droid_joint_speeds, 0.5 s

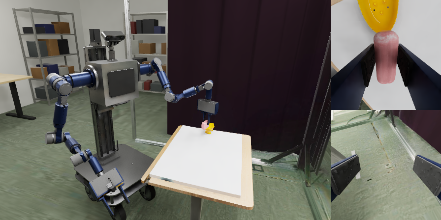R joints -103 79 102 -101 24 44 -13, 566 -384 -26, 73 1 -68, -1 -100 -3, 86. L joints -131 -100 67 -83 25 118 -68, 514 487 117, -1 -1 -100, 100 3 -1, 30. Torso joints 415. Base. Camera 1248 -827 756, -62 71 -34, 75 66 0

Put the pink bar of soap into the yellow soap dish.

[0.00, 0.00, 0.00, 0.00, 0.00, 0.00, 0.00, 0.00, -0.06, 0.33, -0.19, 0.17, -0.11, -0.07, -0.01, 1.00, 0.000, 0.000, 0.000, 0.002]
